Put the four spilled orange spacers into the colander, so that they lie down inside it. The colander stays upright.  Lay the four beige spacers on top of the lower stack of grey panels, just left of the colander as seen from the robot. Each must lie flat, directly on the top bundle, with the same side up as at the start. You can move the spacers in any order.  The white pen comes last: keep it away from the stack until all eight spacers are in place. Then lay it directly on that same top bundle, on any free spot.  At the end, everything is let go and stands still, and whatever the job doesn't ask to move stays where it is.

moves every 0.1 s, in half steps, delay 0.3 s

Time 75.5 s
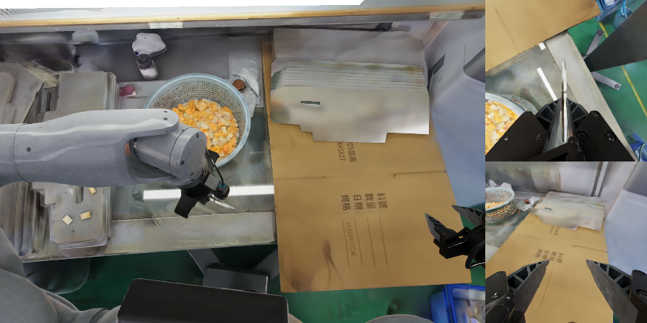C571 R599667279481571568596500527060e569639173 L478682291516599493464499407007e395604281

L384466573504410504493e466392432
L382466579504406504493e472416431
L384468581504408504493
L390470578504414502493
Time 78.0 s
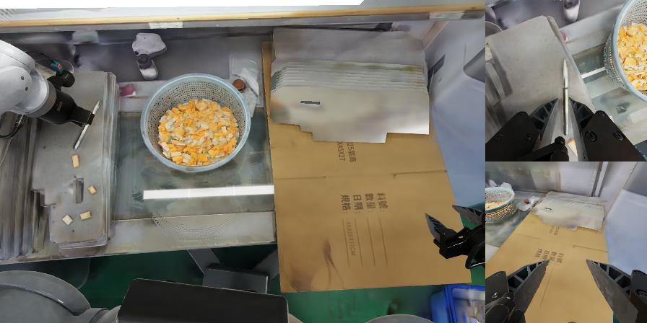C571 R599667279481571568596500527060e569639173 L408675331505599516595500468016e380573258

L493428476504500504511
L495466486
L498488496e508478496
Le508484504
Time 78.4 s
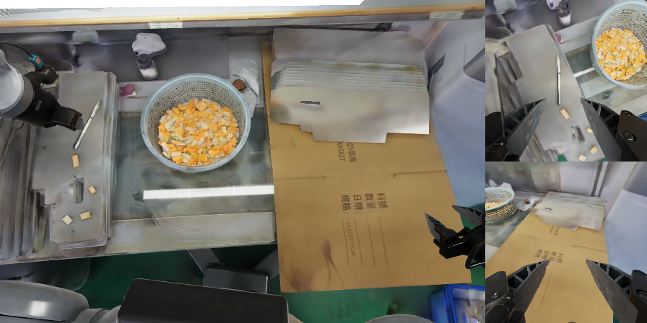C571 R599667279481571568596500527060e569639173 L409659323506599516595499468057e379568247

hold
hold
hold
hold
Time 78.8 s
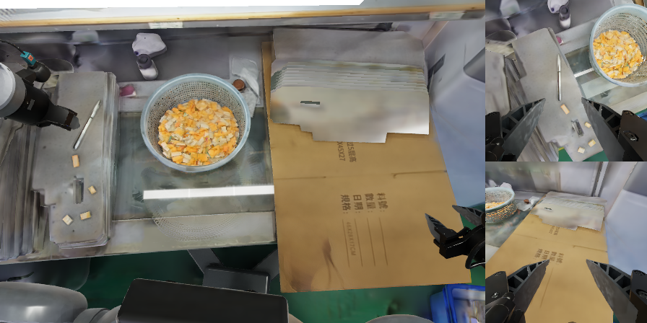C571 R599667279481571568596500527060e569639173 L409656322506598517595500468058e380563244

hold
hold
hold
hold
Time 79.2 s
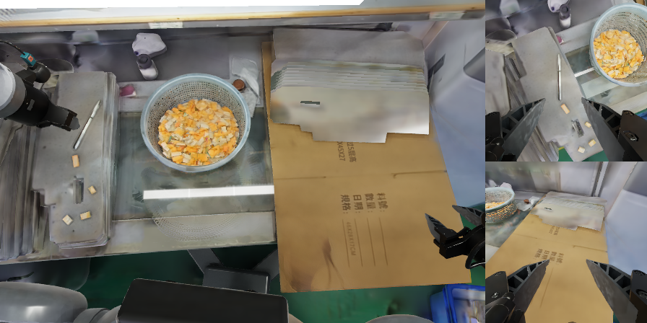C571 R599667279481571568596500527060e569639173 L409656322505598516595500468058e380563244

hold
hold
hold
hold
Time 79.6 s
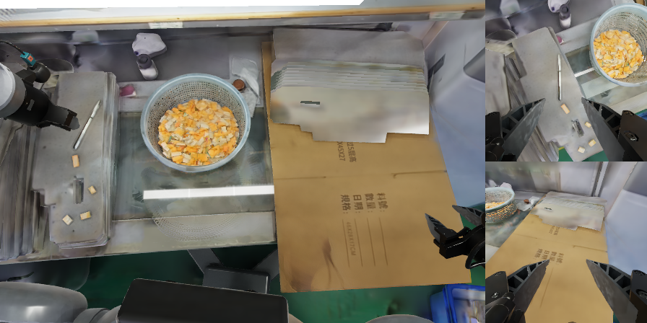C571 R599667279481571568596500527060e569639173 L409656322505598517595500468058e380563244

hold
hold
hold
hold
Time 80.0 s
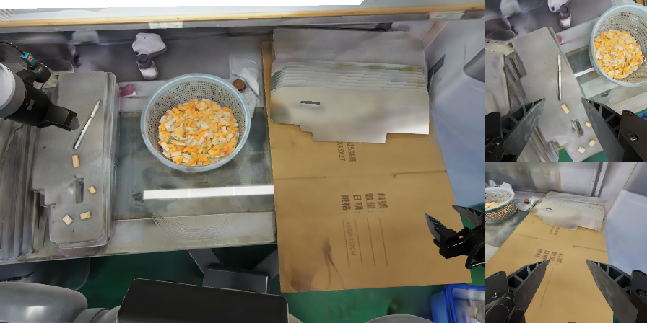C571 R599667279481571568596500527060e569639173 L409656322505598516595500468058e380563244

done
